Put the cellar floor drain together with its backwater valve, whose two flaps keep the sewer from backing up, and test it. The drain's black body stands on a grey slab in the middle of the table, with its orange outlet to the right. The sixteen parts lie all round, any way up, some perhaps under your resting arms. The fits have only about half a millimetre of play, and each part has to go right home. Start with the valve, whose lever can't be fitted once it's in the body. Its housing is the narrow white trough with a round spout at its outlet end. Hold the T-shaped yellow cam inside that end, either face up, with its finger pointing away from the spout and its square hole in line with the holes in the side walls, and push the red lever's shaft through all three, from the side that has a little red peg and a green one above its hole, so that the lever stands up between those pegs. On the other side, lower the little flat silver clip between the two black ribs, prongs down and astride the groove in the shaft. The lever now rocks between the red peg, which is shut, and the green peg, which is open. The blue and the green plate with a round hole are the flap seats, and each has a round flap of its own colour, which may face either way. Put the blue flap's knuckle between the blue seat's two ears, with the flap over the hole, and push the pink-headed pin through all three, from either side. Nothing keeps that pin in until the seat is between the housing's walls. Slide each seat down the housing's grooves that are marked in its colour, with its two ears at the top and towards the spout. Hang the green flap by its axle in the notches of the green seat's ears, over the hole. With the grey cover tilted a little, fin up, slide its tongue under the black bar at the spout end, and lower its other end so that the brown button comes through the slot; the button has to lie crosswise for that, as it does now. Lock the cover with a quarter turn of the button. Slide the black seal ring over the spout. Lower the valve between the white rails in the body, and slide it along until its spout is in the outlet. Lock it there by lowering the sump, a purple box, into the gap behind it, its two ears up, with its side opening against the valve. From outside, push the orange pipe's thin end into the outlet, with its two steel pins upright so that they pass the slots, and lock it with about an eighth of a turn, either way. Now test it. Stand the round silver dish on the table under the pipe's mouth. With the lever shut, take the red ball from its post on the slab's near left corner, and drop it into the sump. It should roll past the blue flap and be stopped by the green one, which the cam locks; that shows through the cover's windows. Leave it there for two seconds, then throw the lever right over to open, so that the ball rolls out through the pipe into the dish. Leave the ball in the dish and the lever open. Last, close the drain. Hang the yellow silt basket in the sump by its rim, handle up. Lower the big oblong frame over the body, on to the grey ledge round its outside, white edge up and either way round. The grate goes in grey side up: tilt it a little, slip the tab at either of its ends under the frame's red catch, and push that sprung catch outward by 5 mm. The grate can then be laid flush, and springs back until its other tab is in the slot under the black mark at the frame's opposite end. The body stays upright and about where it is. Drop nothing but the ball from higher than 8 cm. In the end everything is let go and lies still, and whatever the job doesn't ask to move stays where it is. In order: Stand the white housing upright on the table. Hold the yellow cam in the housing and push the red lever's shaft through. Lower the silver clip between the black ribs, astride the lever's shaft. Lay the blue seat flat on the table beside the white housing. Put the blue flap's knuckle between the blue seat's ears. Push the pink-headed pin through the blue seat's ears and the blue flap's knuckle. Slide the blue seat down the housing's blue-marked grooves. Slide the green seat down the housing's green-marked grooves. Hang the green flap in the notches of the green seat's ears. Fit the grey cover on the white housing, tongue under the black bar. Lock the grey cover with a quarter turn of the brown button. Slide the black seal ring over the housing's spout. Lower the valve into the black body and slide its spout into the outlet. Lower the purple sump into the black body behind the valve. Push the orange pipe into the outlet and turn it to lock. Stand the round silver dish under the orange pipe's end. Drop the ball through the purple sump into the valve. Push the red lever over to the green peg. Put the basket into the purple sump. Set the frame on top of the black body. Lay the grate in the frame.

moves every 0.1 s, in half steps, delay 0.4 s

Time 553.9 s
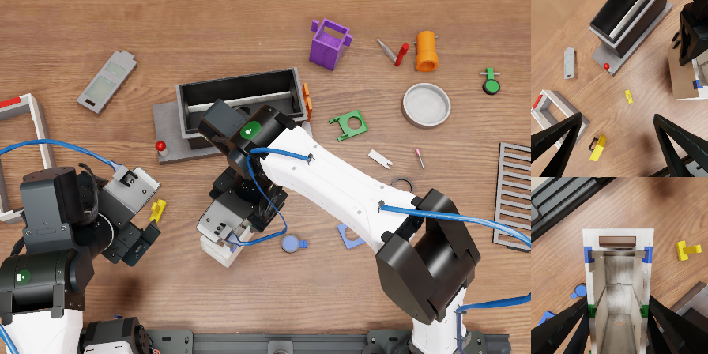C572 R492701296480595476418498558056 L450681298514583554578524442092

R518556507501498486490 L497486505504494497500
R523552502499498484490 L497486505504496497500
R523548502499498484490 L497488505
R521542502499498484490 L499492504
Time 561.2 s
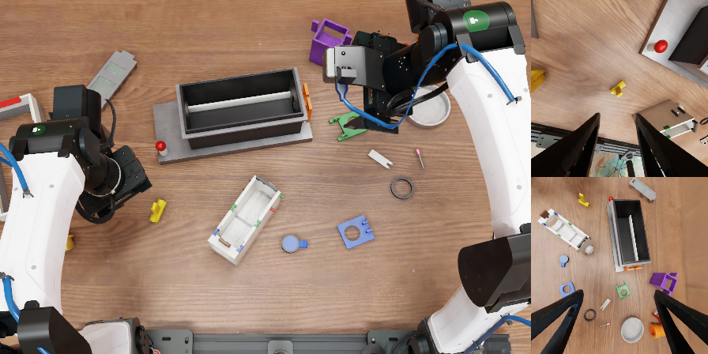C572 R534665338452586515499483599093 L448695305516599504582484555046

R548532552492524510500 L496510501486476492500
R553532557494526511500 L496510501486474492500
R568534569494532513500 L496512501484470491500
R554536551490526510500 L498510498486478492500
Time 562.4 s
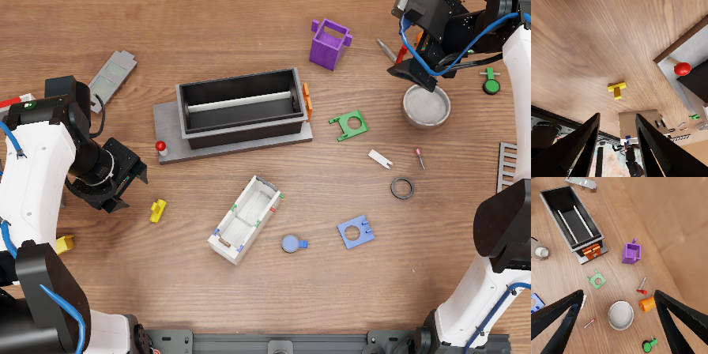C572 R558668363451578537540483590093 L448699307528596493556490582046

R550596527479534518500 L501504496482470489500
R544604520477536520500 L502504498486480492500
R538602517481536518500 L501504496491488496500
R539602513481536518500 L499504496496492499500
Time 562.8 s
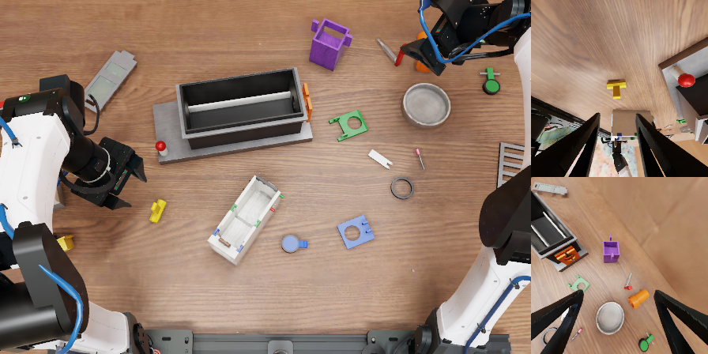C572 R566669372453574548555481582093 L447699307533594490545494589046

R535588502478528514500 L499504494496494499500
R532582496480526512500 L497504494496496499500
R530580499483524509500 L499506494
R528584495483524507500 L499506494
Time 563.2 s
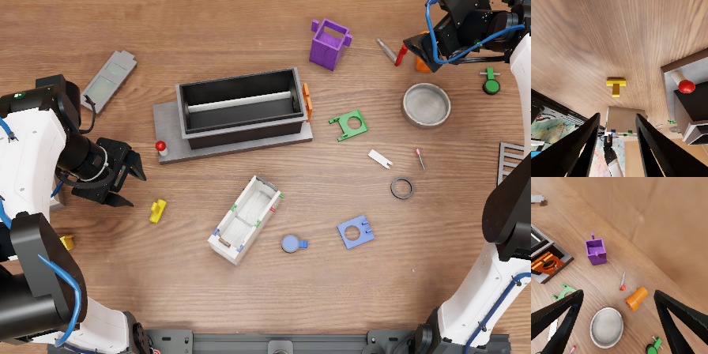C572 R571678379456570556570487571093 L448700308538592488534498594046

R527576493485522507500 L501504494
R525570491485520507500 L501504494
R525564491485518507500 L501504494
R523560492487518504500 L501504494
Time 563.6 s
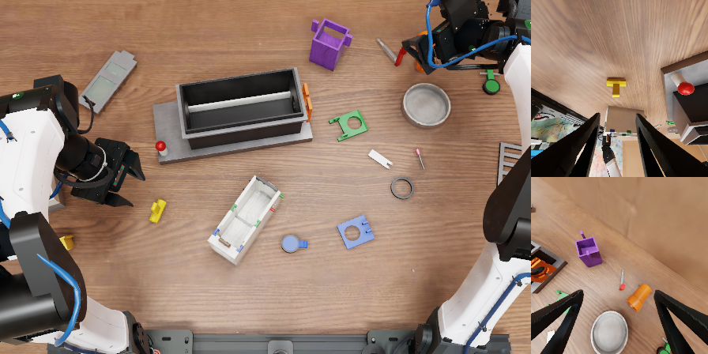C572 R573683380458569559577493563093 L447700308538592488532499595046

R523560492489516504500 L501504494
R523558490488514502500 L501504496
R520550488488510502500 L501504496
R518544489490508500500 L501502496
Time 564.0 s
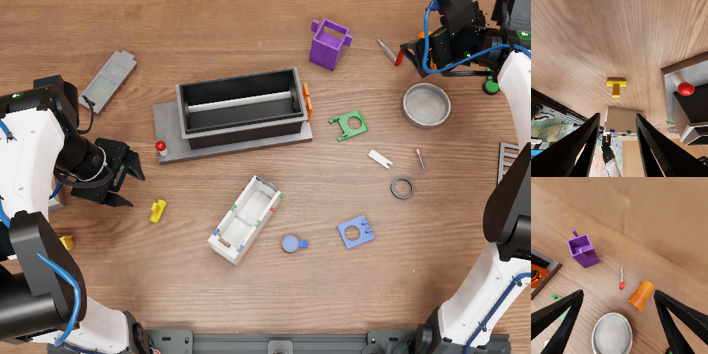C572 R574687381460568561581496558093 L447700308539591488532499595046

R518544489490506500500
R518542489490506500500
R517542491490506500500
R517536493492506499500
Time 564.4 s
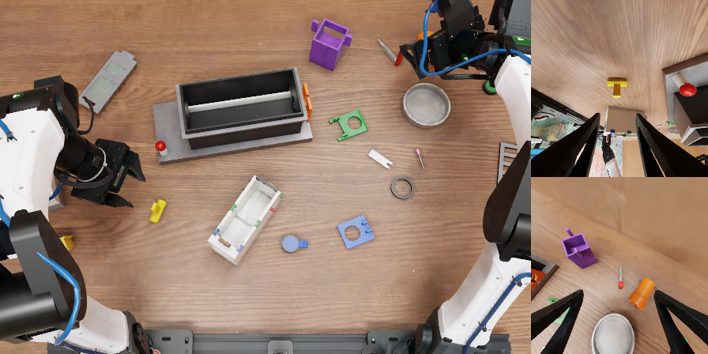C572 R574690381461568562584498555093 L447700307539591487532500595046

R513530496494504501500
R509524496
R504518497
R500510500
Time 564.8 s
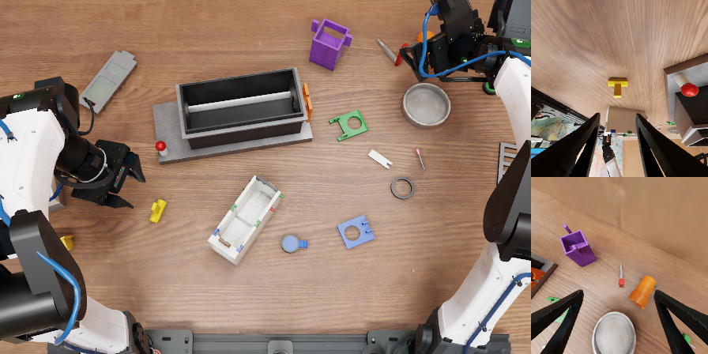C572 R575692380462570561584499554093 L447700307539591487532500595046

hold
hold
hold
hold
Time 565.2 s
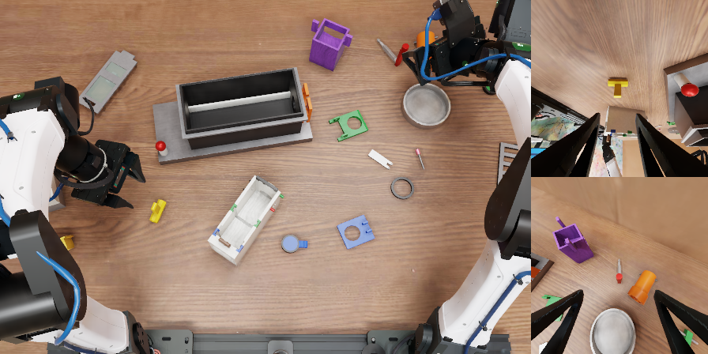C572 R577695380463571560585500552093 L447700307539591487532500595046

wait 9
R495506505500500500460
R492516510500500498460
R488522512500498498474
R486526515500498498492
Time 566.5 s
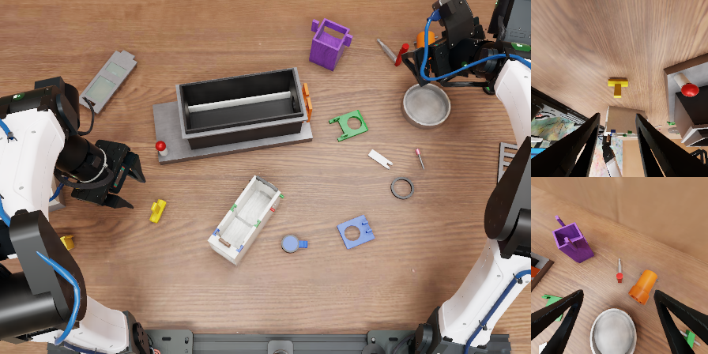C572 R577695379463571560585500553093 L448700307539591487532500595046

R487524517
R483520517
R479518516
R477518518
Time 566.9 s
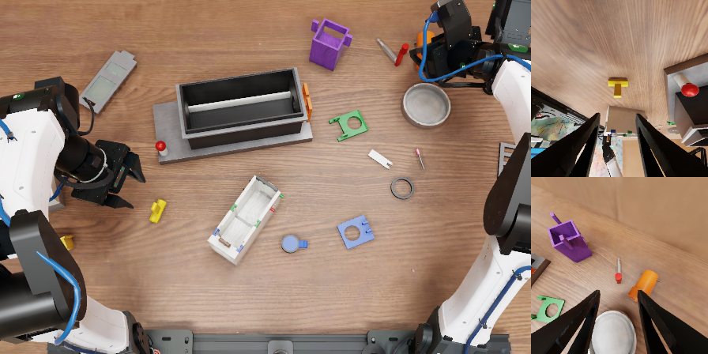C572 R577697380463571560585501553049 L448700307539591487532500595046

R477518518
R479518520
R483508517
R485502519
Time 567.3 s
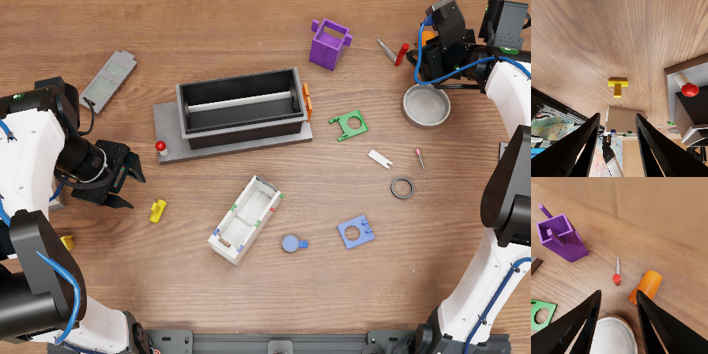C572 R576703383462571560585501553046 L448700307539591487532500595046

R486496521506500497500
R484496521506500497500
R483500519
R483500519
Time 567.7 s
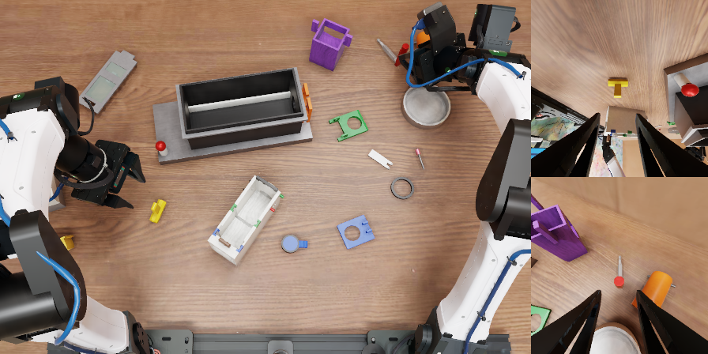C572 R574708384462572558585502553046 L448700307539591487532500595046

R484500521
R485496519
R487492517
R488488514
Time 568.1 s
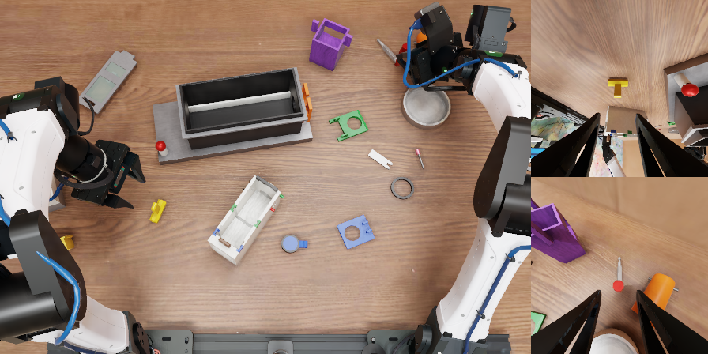C572 R574709385462571559585502553046 L448700307539591487532500595046

R490486514
R488486512
R490488512
R492490510
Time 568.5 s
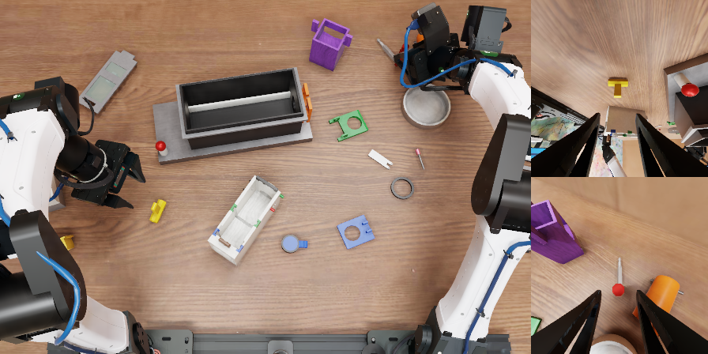C572 R573711386462571559585502553046 L448700307539591487532500595046

R495494505
R500496502
hold
R500498500500500500460
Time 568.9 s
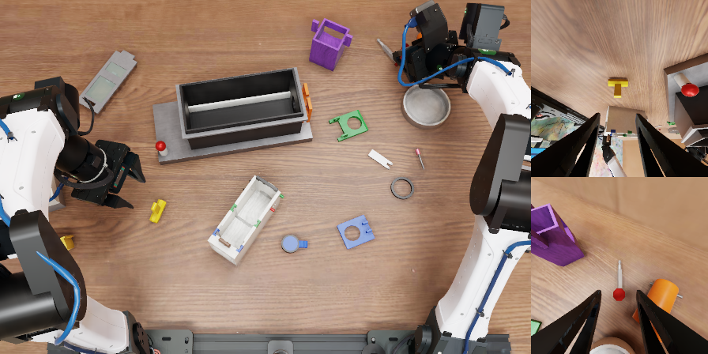C572 R572710387462571560585500553046 L448700307539591487532500595046

R500498500500498500460
R500498500500498500478
R500498500500498500488
R498502498498498500488
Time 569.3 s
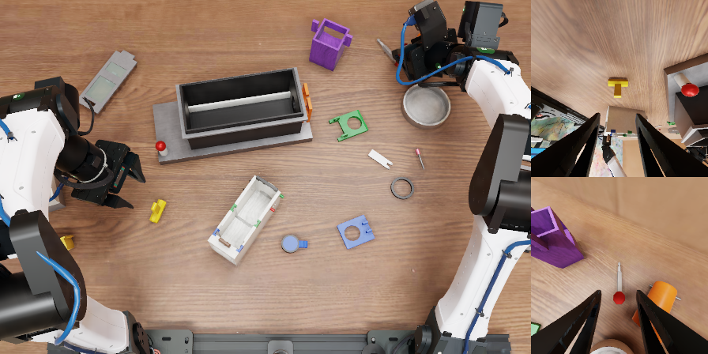C572 R572709388463571560585499553046 L448700307539591487532500595046

R498502498498498500488
R500502498
hold
hold
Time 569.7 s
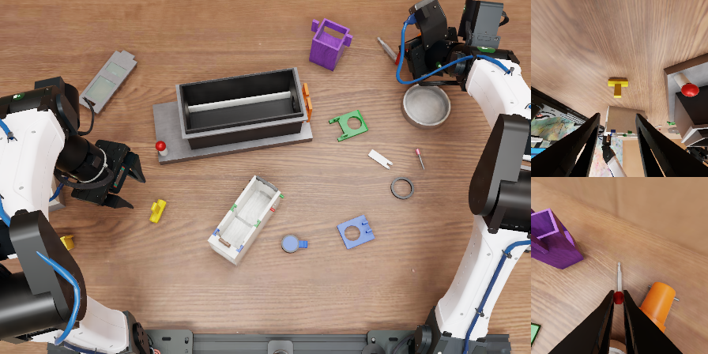C572 R572709388463571560585499553013 L448700307539591487532500595046

hold
L504518499
L508536497500502500500
L511548496500504500500
L512550498500506498500
L510538500
